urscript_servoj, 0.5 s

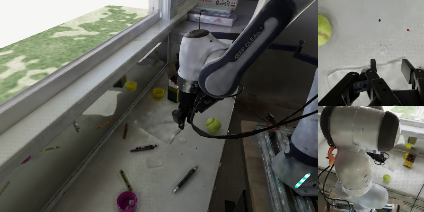R joints -11 -7 0 -158 -1 153 26, 387 -75 96, 2 -1 -100, 58 81 0, 44. Camera 378 511 645, 15 -77 -63, -98 -19 0
servoj([-0.1989, -0.1156, 0.0057, -2.7547, -0.0104, 2.6630, 0.4499])
rq_move(127)

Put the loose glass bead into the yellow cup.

servoj([-0.2084, 0.0081, -0.0034, -2.6969, 0.0087, 2.7141, 0.4684])
